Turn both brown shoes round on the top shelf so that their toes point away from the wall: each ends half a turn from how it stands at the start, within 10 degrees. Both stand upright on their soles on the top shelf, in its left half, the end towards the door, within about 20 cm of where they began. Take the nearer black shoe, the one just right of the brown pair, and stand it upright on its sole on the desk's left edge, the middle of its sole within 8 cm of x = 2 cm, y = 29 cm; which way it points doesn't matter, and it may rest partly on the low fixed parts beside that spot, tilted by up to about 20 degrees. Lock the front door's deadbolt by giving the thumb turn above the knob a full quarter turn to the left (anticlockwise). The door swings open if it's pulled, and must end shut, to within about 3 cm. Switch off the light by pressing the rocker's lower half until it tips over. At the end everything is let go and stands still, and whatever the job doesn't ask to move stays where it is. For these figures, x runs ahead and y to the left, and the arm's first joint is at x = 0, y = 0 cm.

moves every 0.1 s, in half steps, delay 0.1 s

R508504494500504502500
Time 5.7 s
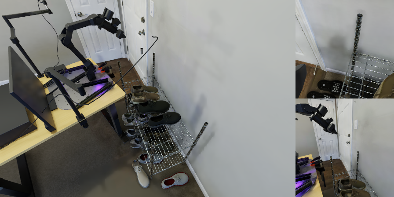C549 R448634543559566546561501421086

R533514478496512504500
R565524451494522508500
R590536422491532512500
R601550399491540516500
R604558377491546518500
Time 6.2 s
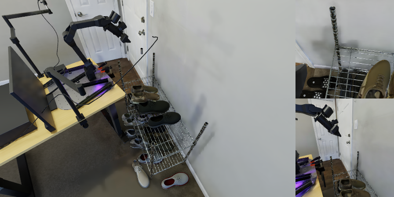C549 R465642528561574529542501409086

R599564355493548520500
R586564346495546520500
R566562349497542518500
R545556364499538516500
R527542391499528512500
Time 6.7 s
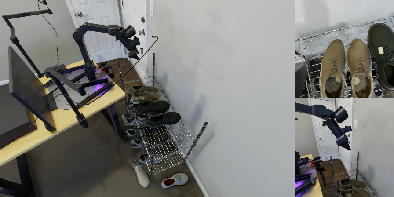C549 R483658491554584502504500400086

R515524433500518508500
R507510474500506502500
hold
hold
hold
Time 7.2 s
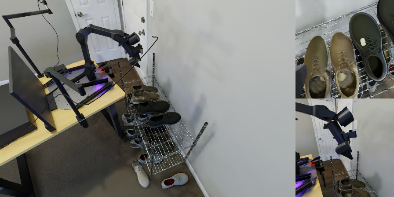C549 R485662482551586498496500400086

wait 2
R506508498
R521538487500496502500
R535580472502490506500
R542622456504486508500
R539650446504484506500
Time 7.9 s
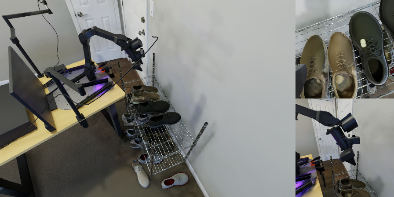C549 R491676478549587502502502400086

R527674435506482506500
R509684434508480504500
R489684435508480502500
R471674444508482500500
R458656456508484498500
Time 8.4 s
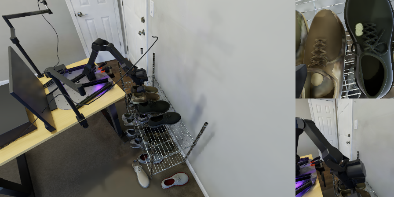C549 R490720462544588516518509402086

R456628466506486496500
R459594478506490496500
R473556489504494496500
R488522497
R498504502
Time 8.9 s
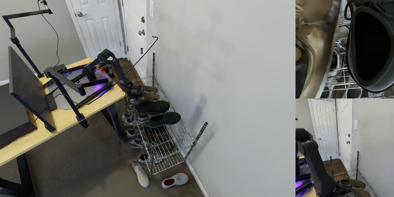C549 R482741458545586524526513404086

hold
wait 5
R502504500500500500492
R506508500500500500492
R514514505500500500476
R520518507500500500482
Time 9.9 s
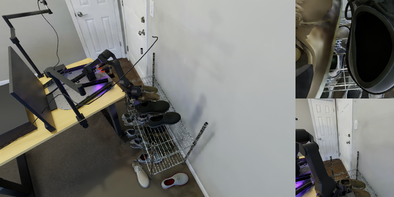C549 R483742458545586524526513404069

R516516505500500500488
R516516503498500500488
R516518505498498500476
R518520505500498500491
R518522505
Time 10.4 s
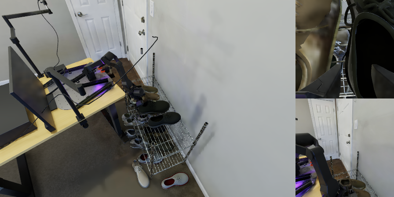C549 R487747460545586524527512405039

R518524507500500500487
R518526509500500500491
R514518505
R510518504
R512520505
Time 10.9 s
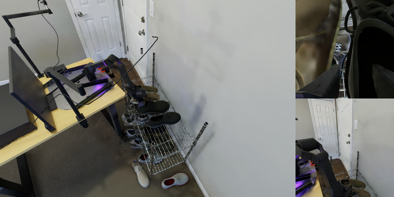C549 R491752461545586524527513405026

R512520507
R512518507
R510516502
R508512502
R506512502
